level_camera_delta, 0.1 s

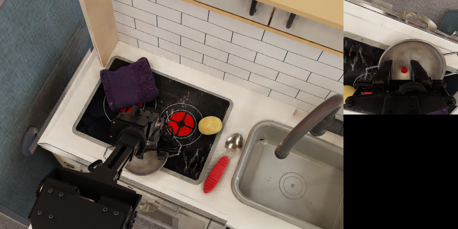R -39 816 264, 1 100 2, -100 1 6, 29. Camera 847, 0 92 39, 100 0 0

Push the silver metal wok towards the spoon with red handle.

R539505494498503501499
